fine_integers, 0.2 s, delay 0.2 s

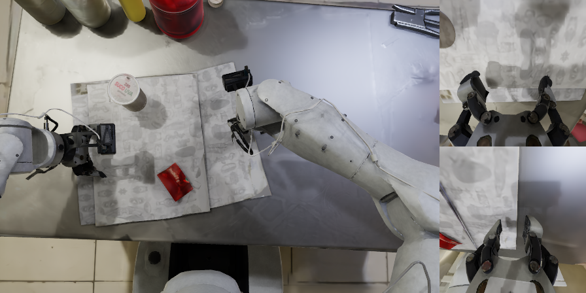R 429 -95 29, 0 0 -100, 28 -96 -1, 46. L 353 284 24, 5 -42 -91, -99 -11 0, 111. Camera 300 7 861, 9 -3 -100, 2 -100 3
42944,-9542,2877,-31042,-4511,40,4572,35301,28351,2386,20973,-18752,4626,11107

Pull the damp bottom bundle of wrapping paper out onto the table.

43119,-9738,2027,-31118,-4601,18,4485,35288,28370,1304,20985,-18736,4618,10958
